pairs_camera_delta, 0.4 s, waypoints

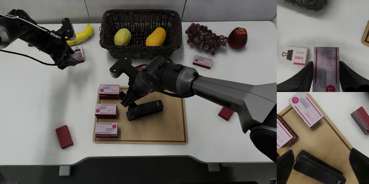R -14 -5 674, -26 18 95, 63 -71 31, 84. L -224 -117 738, 41 25 88, 37 84 -40, 36. Camera 699, -1 -45 -89

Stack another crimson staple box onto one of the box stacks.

R: position x=+117 y=-74 z=+41 rotation rx=+2.6 ry=+15.3 rz=+31.3 grip=+1 | L: position x=+78 y=+80 z=-43 rotation rx=-0.3 ry=+13.6 rz=+17.9 grip=-12
